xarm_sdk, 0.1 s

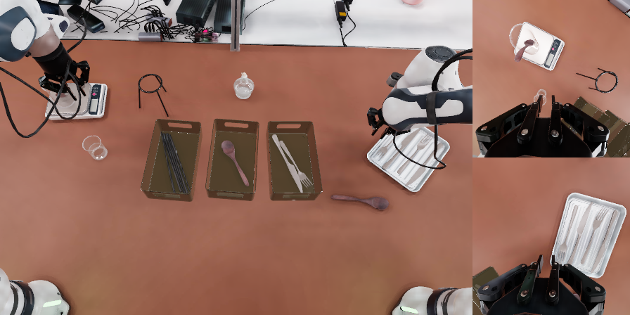R 532 -472 89, 1 -2 -100, -47 -88 2, 24. L 566 462 215, -3 -4 -100, 50 -87 2, 25. Camera -5 5 961, 45 -1 -89, 1 -100 2
right.set_servo_cartesian([531.6, -471.5, 88.8, 179.0, -1.1, -28.1])
right.set_gripper_position(229)
left.set_servo_cartesian([566.2, 461.6, 215.4, 178.8, 2.5, 29.9])
left.set_gripper_position(235)

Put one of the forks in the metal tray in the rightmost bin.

right.set_servo_cartesian([534.0, -505.2, 79.8, 179.8, 0.2, -35.6])
right.set_gripper_position(223)
left.set_servo_cartesian([588.3, 483.4, 226.2, 178.1, 10.1, 29.3])
left.set_gripper_position(287)
